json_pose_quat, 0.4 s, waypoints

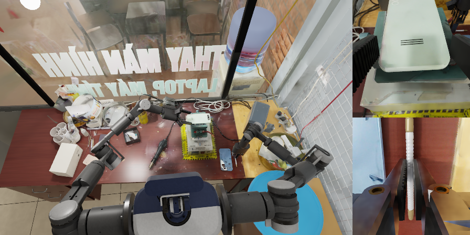R 387 -429 19, 0 0 -100, -8 -100 0, 6. L 583 -133 261, -5 -86 -50, -100 7 -2, 70. Camera -91 -10 1426, 51 -2 -86, -9 -100 -3
{"right": {"position": [0.387, -0.429, 0.019], "rotation": [0.000, 0.999, -0.039, -0.001], "gripper": 0.006}, "left": {"position": [0.583, -0.133, 0.261], "rotation": [0.359, 0.588, -0.636, 0.347], "gripper": 0.070}}

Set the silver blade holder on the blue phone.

{"right": {"position": [0.382, -0.399, 0.045], "rotation": [-0.001, 0.999, -0.041, -0.001], "gripper": 0.000}, "left": {"position": [0.583, -0.131, 0.246], "rotation": [0.361, 0.590, -0.634, 0.346], "gripper": 0.030}}
